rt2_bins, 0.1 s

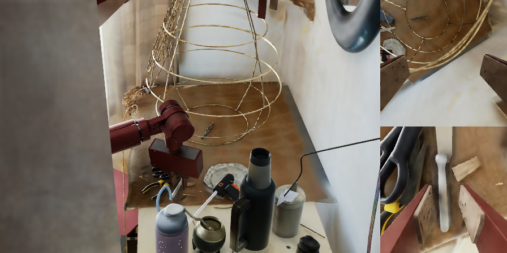R 347 -51 22, -3 18 -98, 98 17 0, 26. L 378 385 404, -1 -2 -100, -3 100 -2, 74. Camera 1057 -1087 1084, -45 69 -57, 84 54 0

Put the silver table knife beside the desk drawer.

0 128 129 126 128 128 128 166 128 128 128 128 128 128 0
